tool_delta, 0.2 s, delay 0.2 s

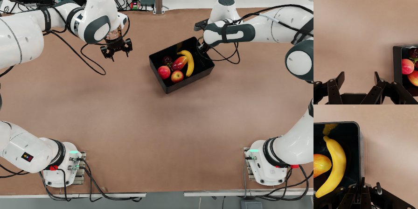R 274 952 679, -5 100 -3, 89 6 45, 6. L -192 790 540, 0 100 -1, 94 0 34, 70. Camera 1034, -1 94 34, 100 1 0

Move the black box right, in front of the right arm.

R504499501500500501494 L500500500500500500499
